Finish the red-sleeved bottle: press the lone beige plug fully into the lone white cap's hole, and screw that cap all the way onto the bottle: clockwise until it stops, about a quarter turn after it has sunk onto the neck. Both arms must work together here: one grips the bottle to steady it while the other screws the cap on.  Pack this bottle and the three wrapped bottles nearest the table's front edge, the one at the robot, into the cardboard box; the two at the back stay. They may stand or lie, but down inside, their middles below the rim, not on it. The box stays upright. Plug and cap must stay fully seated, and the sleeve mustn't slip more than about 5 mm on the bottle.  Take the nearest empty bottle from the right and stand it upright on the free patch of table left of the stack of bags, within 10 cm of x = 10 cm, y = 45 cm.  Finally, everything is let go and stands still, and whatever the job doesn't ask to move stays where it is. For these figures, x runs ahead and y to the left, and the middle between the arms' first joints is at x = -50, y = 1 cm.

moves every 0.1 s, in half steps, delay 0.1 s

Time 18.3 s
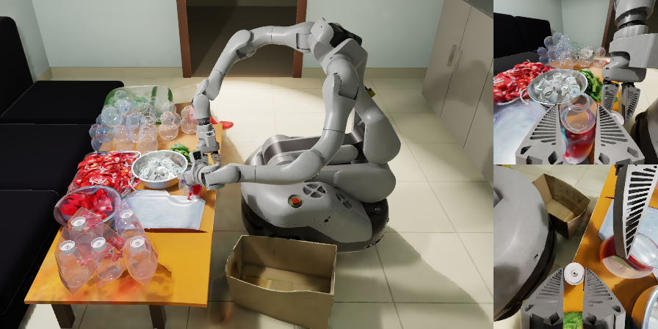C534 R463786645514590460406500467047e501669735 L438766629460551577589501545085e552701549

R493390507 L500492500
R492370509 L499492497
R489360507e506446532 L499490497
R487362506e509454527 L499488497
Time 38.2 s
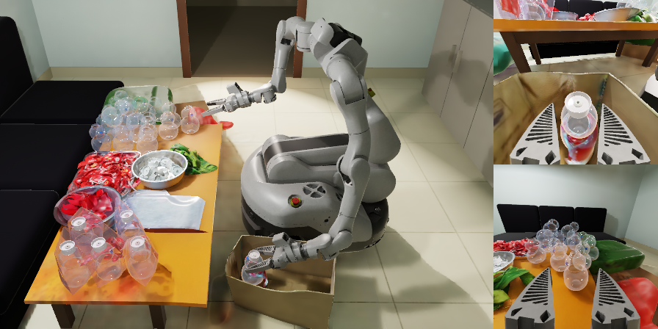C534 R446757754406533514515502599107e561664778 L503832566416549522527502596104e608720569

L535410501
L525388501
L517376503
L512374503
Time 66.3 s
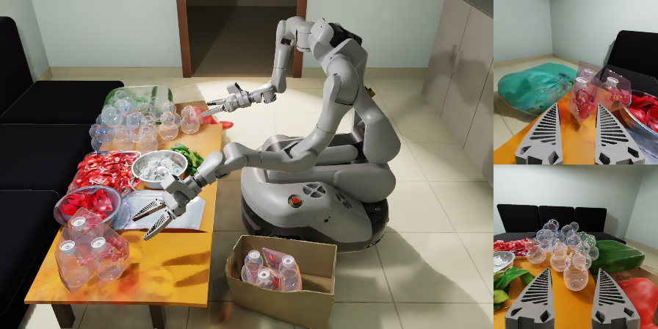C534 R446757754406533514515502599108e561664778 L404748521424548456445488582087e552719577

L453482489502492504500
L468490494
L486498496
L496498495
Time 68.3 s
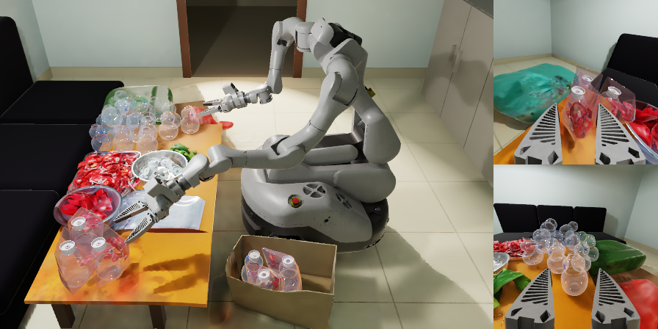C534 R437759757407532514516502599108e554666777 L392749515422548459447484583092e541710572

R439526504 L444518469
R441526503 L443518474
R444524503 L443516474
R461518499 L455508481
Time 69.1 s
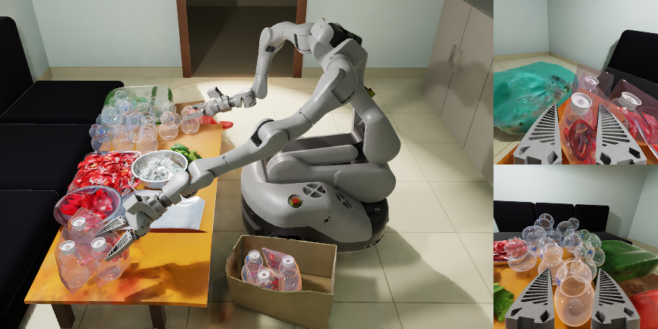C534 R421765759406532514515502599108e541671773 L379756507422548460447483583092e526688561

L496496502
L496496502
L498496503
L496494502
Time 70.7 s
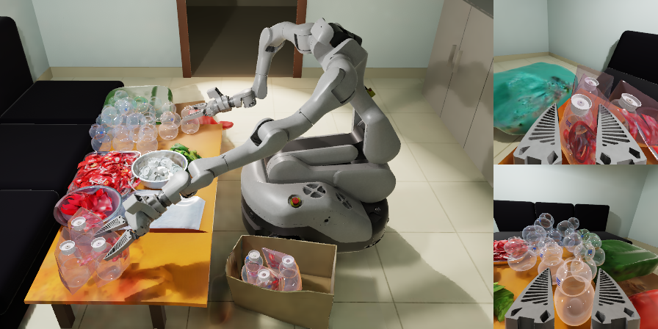C534 R421765759406533514515502599108e541671773 L379756507422548460447483583092e525688561

L498498503
L498498503
L499502506
L499502506
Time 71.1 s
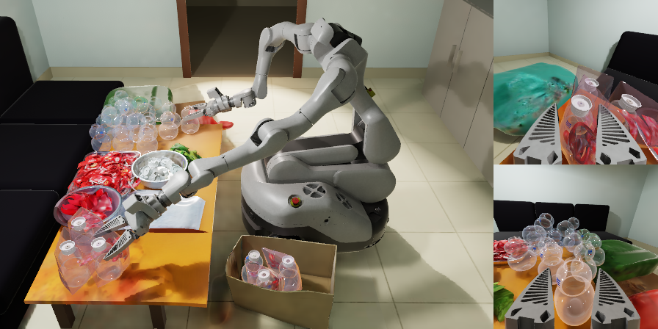C534 R421765759406533514515502599108e541671773 L379755506422547460447483583092e525688561

R500500500500500500494 L499500506500500500494
R500500500500500500494 L497500505500500500494
R500500500500500500488 L499502506500500500488
R500500500500500500488 L498498503500500500488
R500500500500500500488 L499498502500502500488
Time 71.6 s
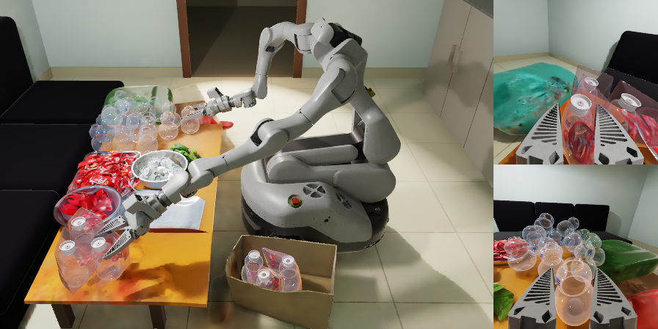C534 R421765759406533514515502599090e541671773 L378755507422547460447483583076e525688562

R500500500500500500488 L498502503500502500488
R500500500500500500488 L499502502500500500488
R500500500500500500488 L500502500500500500488
R500500500500500500488 L500500500500500500488
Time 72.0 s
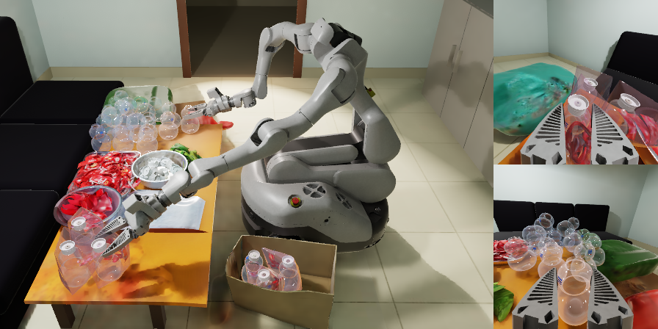C534 R421765759406533514515502599081e541671773 L378755507421547460448483583064e525688561

R500500500500500500488 L500500500501500498488
R500500500500500500494 L500500500501500498494
R500500500500500500494 L500500500500500500494
R504490498500500500494 L505490503500500500494
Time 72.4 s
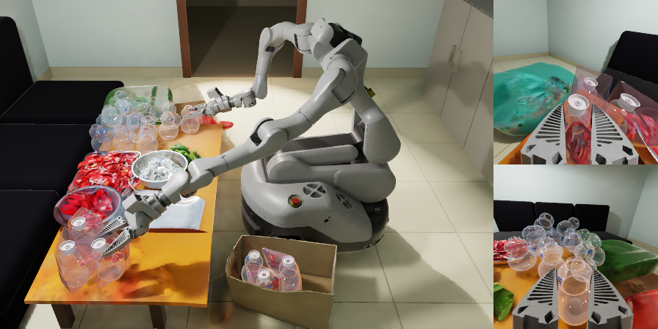C534 R421765759406533514515502599080e542670773 L378755507421547460447483583063e526689562

R507478493500500500504 L510480506500500500504
R511448483 L527466517
R515424476 L540452523
R514412452500496504500 L568460526501504498500
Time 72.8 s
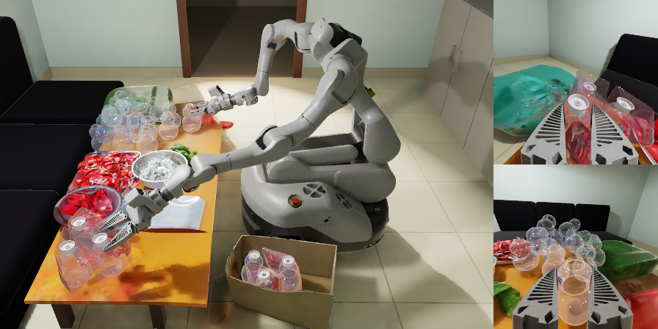C534 R424759755407534513514501599080e546667775 L383746508422547460447484583063e534700565

R516410430500492504500 L592472527
R518434400498484503500 L617494524501506498500
R516452380498478503500 L631508525500510500500
R522470370499474502500e515504502 L636516524501510498500
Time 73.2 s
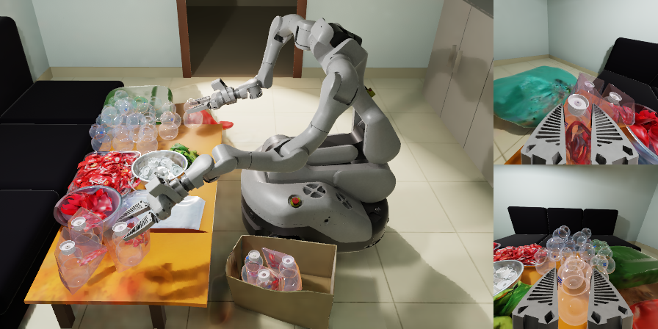C534 R428747739406533504505502600080e553662778 L401741512420547462450483585063e548713568

R523474368499472502500e507508500 L637514522501510498500
R532488369501474498500 L634510523501510498500
R527484366500474500500 L634512523499508497500
R526480360500472500500 L634512523499508497500
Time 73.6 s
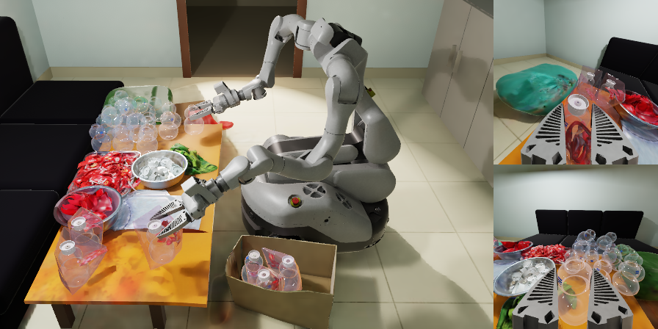C534 R433743713406533487487502599080e552663777 L428741515418547467455483588063e573723570

R528480362500470500500e468504492 L635512525501510498500
R526478360499470502500e458508488 L635514525501510498500
R529490363500472500500 L635514525501510498500
R528492357500474500500 L632520526500512496500
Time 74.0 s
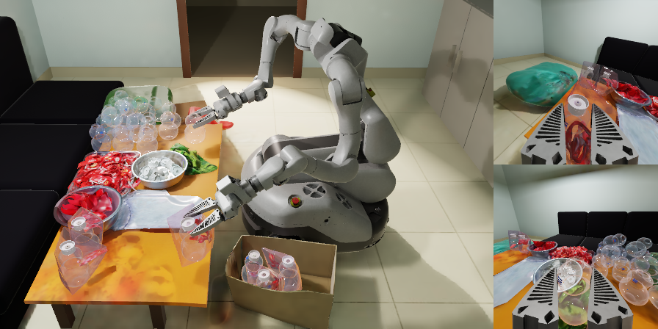C534 R438739682411532467465502594080e542663774 L458742518416547473462483591063e602723573

R526494356500476500500 L631520525500514496500e642456511
R525502358501476498500e434532461 L632526523500518496500e644440507
R525506358501476498500e442542457 L633534522499520494500
R530526365500480496500 L630544522500522493500
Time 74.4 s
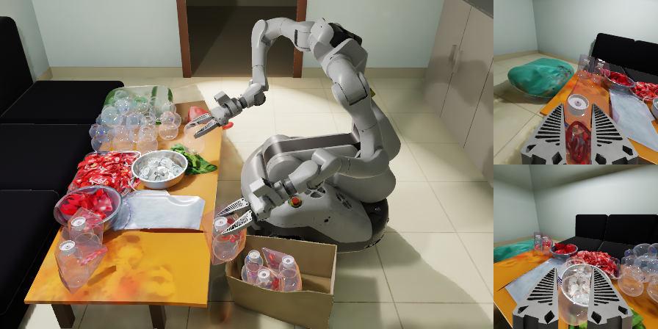C534 R440736657417531454452502588080e529666767 L481745522414548481470484594063e626715576

R525524365501482498500 L630550522501524491500
R520520362501482498500e445552430 L630558518500526488500
R516520361501482498500e457560429 L629558517500528488500
R522538367502484497500 L628558514499528490500
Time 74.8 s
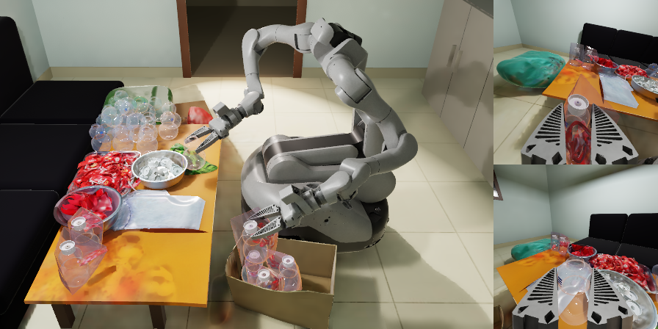C534 R443738626424532443441502580080e515676752 L509755527415553500490485598063e647697577

R519534363501486498500 L626556513499526490500
R517524360500486500500 L616550511499524490500
R516522361500484500500e488562410 L602546510499522490500
R514522360500484500500e501566411 L580536508500518493500
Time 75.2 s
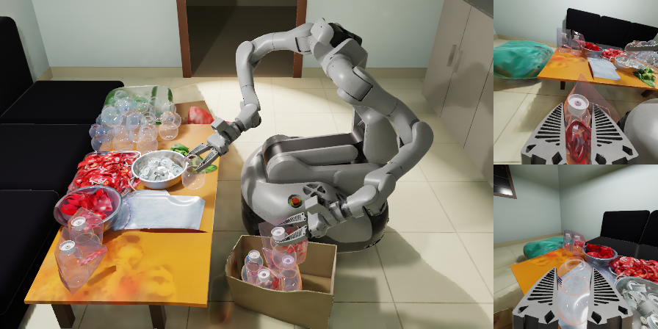C534 R444742598430531436433502574080e509685734 L533766530420559515507485599063e654686575

R519540368501486498500 L565526505500514496500
R519530363501486498500 L543516503499510497500
R516522361500486500500 L526512500498506499500e506470480
R513518362500484500500e525542393 L512504500e507470478
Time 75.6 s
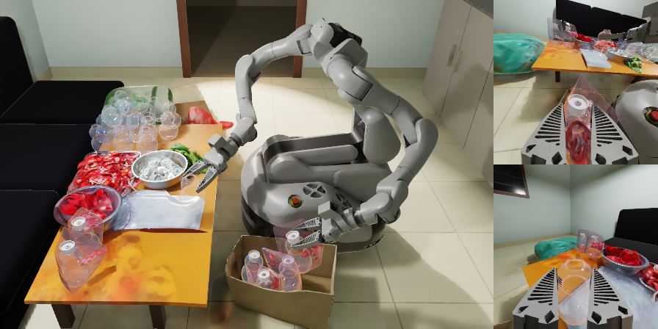C534 R446748571437532430426502567080e510695714 L542770531423560520514485598063e656682573

R514520365500486500500e537542388 L507502500
R516534387503488499500
R517524397500490500500
R509524421 Le503484488
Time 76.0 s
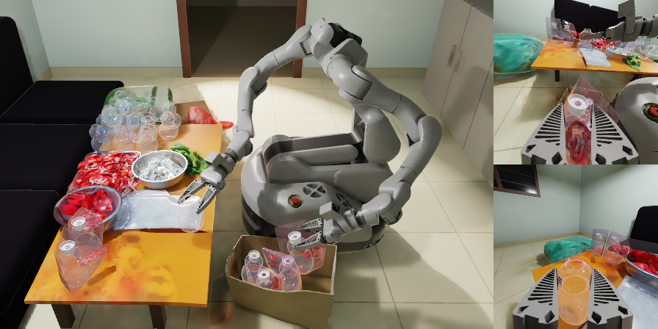C534 R447753548443533425421502561080e516700694 L543770531423561520515485598063e656679570

R511528436 Le502482485
R509520456
R508510468
R503500483
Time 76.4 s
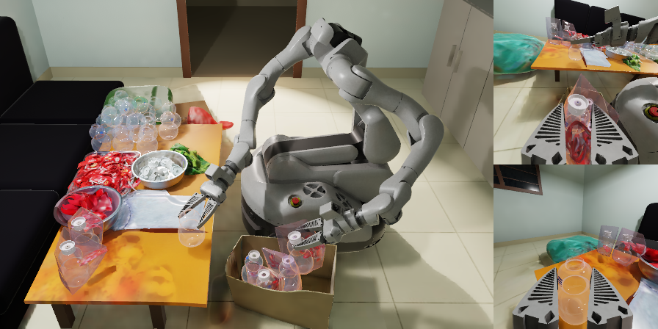C534 R449759539443533425421502561080e522702682 L543770531423561520515485598063e657677569

R503494492
R499492497e507508500
R499492497e507506500
R503506502
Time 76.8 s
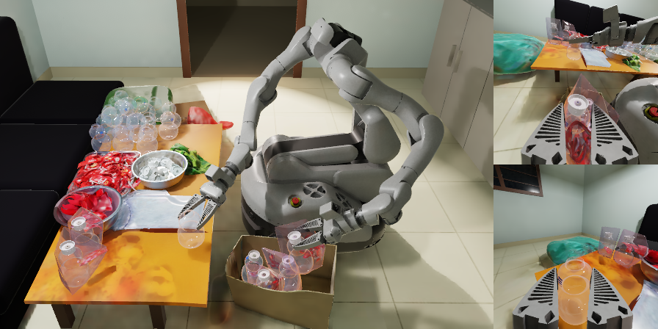C534 R449758538443532424421503561080e524703680 L543770531423560521515485598063e657677569

hold
hold
R502508501 L500512500
R502512501 L500526500
R501516498 L498556499
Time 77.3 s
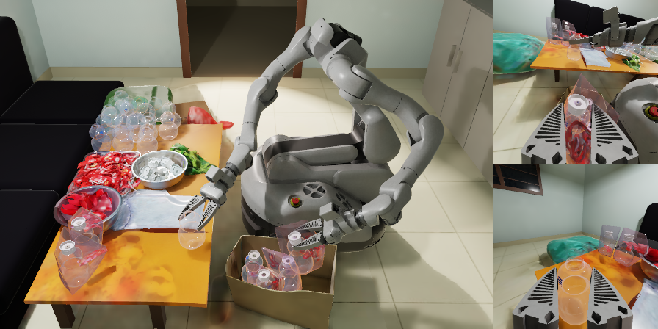C534 R449760539443533424420502561080e526704679 L543772531423560521514485598063e655680569

R500518496 L497580498
R502520497 L496608495
R502520497 L494626494e445568475
R502516497 L492628495e434570470
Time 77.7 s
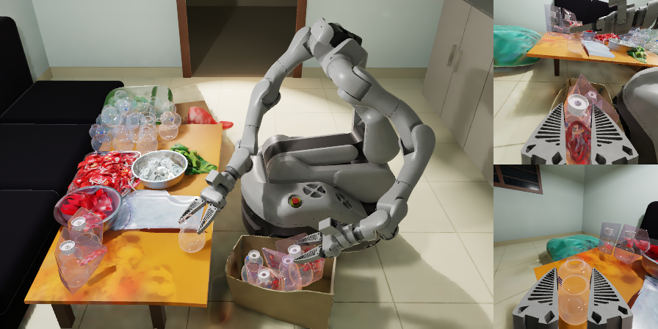C534 R449764539443533424420502561080e529705677 L544794532423561521514484598063e648690566

R502512497 L492626490
R504508498 L488608493
R504506500 L484590495
R503506502 L486566496
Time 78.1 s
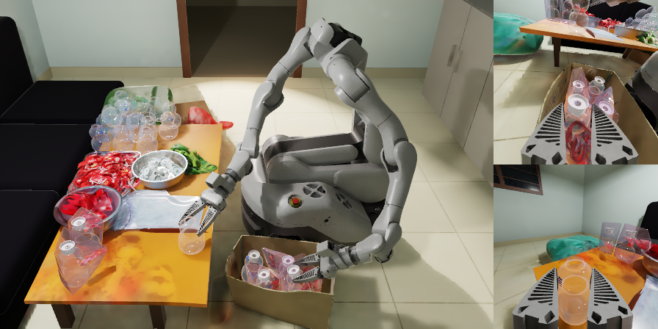C534 R448765538443532424420502561080e531705675 L544818531423561520514485598063e634702561

R503508502 L487548499
R501508503 L488534500
R501506503 L490526501
R501506503 L493512500
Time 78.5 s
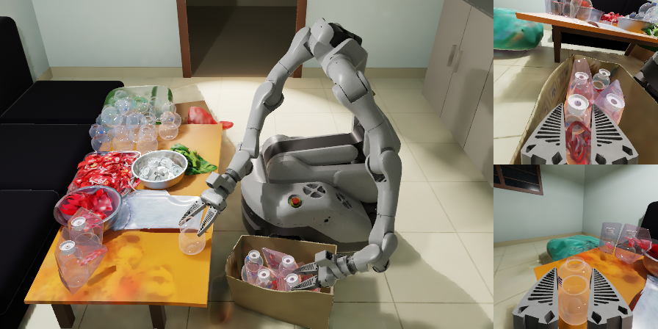C534 R449765538443532424420503560080e531705675 L543826531423561520514485598063e624707558

R501506503e508506498 L493502500
R501506503 L496500502
R503510502 L498500503
R503506502 L498500503
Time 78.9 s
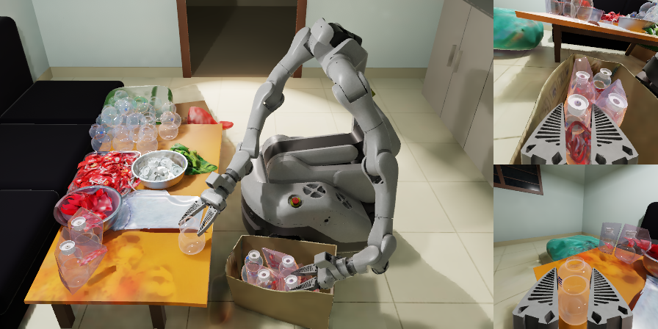C534 R448765538443532424420502560080e532706674 L543826530423560520514485598062e621708557

R503506502 L498500503
R501508503 L498500503
R498508503 L498500503
R500506504
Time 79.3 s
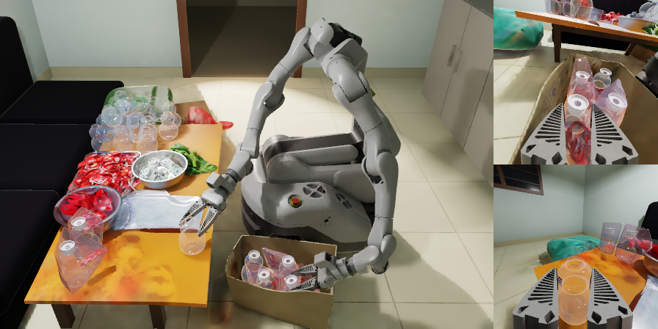C534 R449765538443532424420502560080e532706674 L543827531423560520514485598062e621708557

R500506504
R500506504
R498506503
R498508503
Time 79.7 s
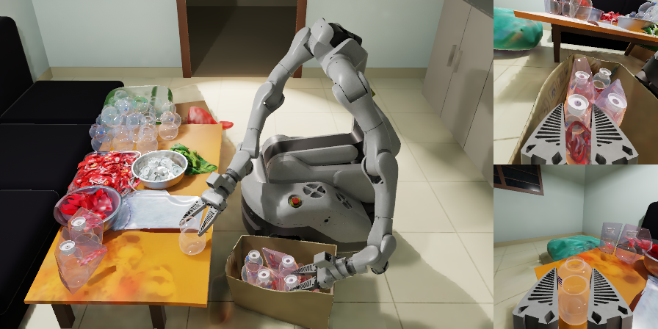C534 R449765538444531424420502560080e532706675 L543826531423560520514485598062e621708557

R498508503
R500506504
R500506504
R500506504
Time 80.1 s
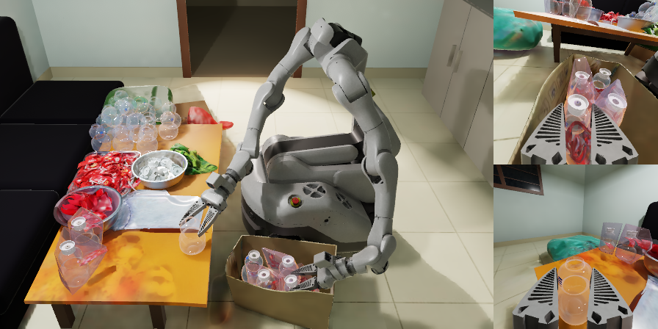C534 R449765538444531424420502560080e533706674 L542826531423560520515485598062e621708557

R498506503
R498508503
R498506503503500499527 L500500500500500500522
R500506504502500501527 L500500500500500500522
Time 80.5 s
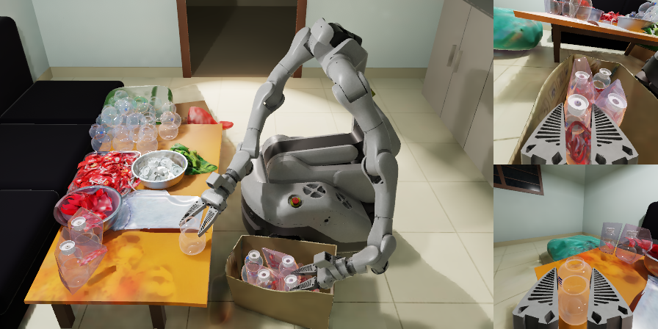C534 R449765538444532424420502560085e533706674 L542826531423560520515485598066e621708557

R495502504500500500516 L500500500500500500514
R496498502
R497496501
R496496500
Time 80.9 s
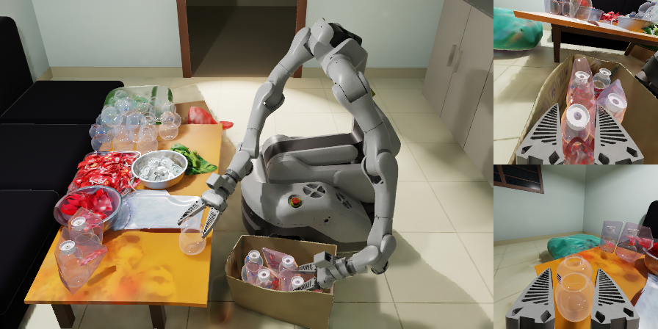C534 R450766538444533424420502560105e532706675 L542826531423560520515485598083e621708557

R494496501
R503490507 L506490499
R509486513 L508480498
R515482536 L521456497
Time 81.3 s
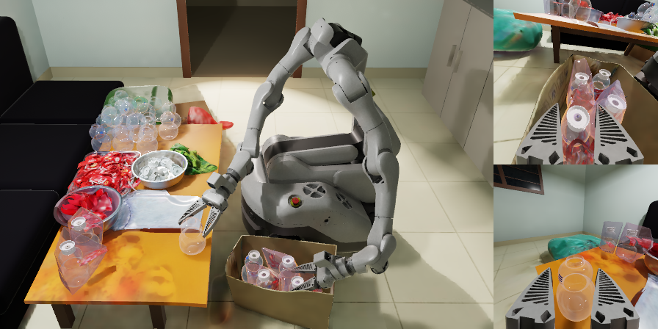C534 R451765539444532423420503560105e530707680 L542824531423560521515486598083e625706558

R525476551 L529434495
R532470562 L529414499
R535466569 L521404504e588422510
R530470561 L517416506e569426503
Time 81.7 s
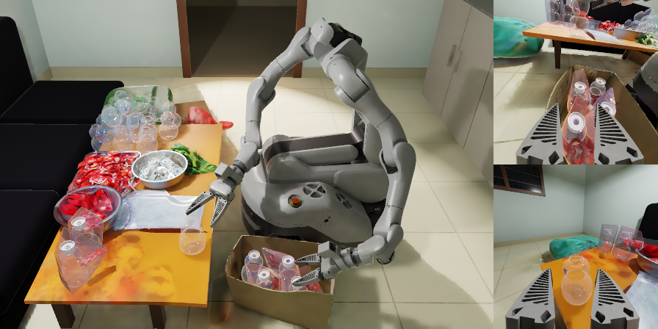C534 R459759549444532423420502560105e523708695 L544806529422559520514486598083e638698562

R522476552e492504561 L519434507
R513484536e501506540 L511454502
R510494525 L508474503
R501496513 L504490500
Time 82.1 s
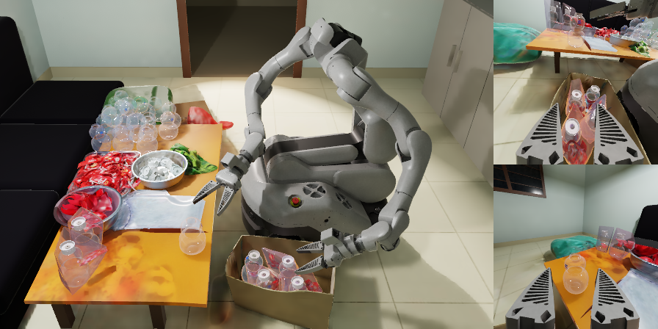C534 R463756556444532424420503560105e521708705 L546797530423560521515486598083e646689562

R497498505 L503498499
R496498502
hold
hold
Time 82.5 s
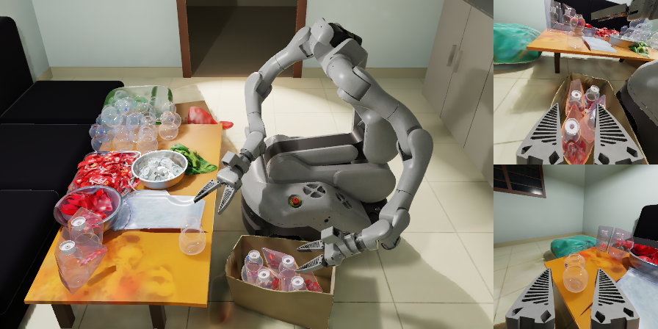C534 R463755557444532424420503560105e521708706 L546796530423560521515486598083e647688562

hold
hold
hold
hold
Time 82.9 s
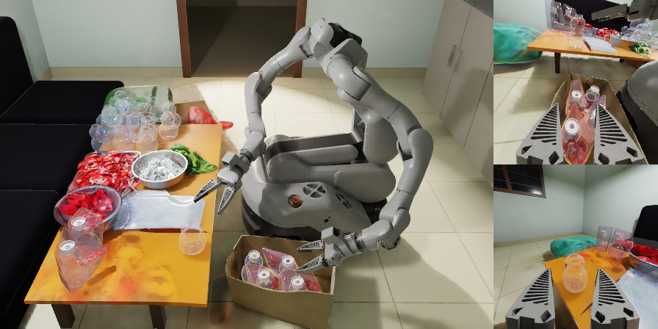C534 R463755557444532424420503560105e521708706 L546796530423560521515485598083e647688562

hold
hold
hold
hold
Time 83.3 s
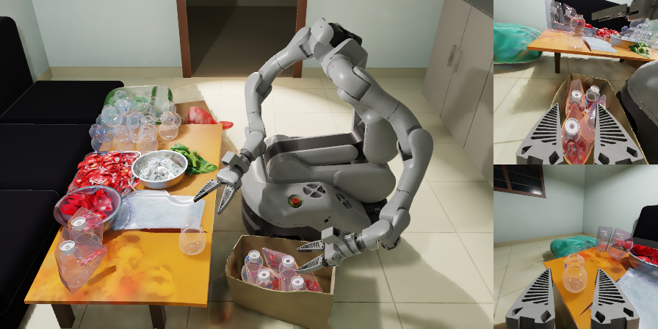C534 R463755557444532424420502560105e521708706 L546796530423560521515485598083e647688562

hold
hold
hold
hold
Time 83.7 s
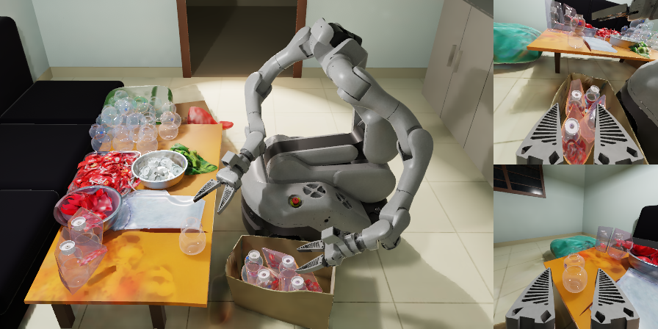C534 R463755557444532424420502560105e521708706 L546796530423560521515485598083e647688562

done
